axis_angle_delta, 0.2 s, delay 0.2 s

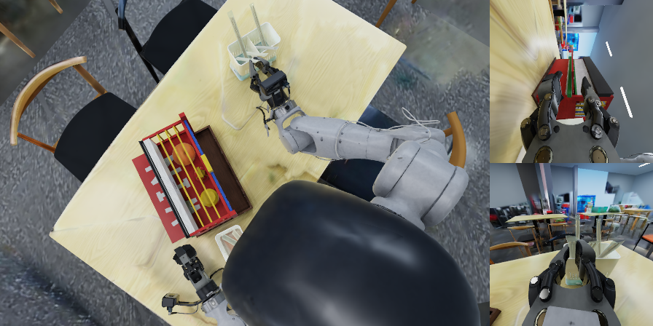R 451 -384 171, 92 -33 20, -33 -94 -2, 10. L 299 155 98, 95 -30 -1, 1 0 100, 33. Camera 196 -3 1179, 10 -13 -99, -80 -60 0

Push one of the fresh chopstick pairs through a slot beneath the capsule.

right position: 0.0 0.0 0.0; gripper: 0.6
left rotation: -0.48 0.32 -0.82 0.1; gripper: 3.3
